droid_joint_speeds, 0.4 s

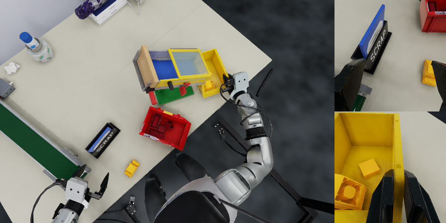R joints 9 -49 -29 13 48 18 12, 279 -435 62, 90 -29 -32, -31 -95 -1, 10. L joints -17 51 23 -32 -20 59 -71, 262 156 144, 49 -71 -51, -83 -56 -2, 75. Camera 136 -33 823, 21 -16 -96, -60 -80 0

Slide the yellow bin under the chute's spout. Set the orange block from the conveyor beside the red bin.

[0.00, 0.00, 0.00, 0.00, 0.00, 0.00, 0.00, 1.00, -0.61, 0.10, -0.38, 0.48, 0.04, 0.15, 0.12, 0.08]
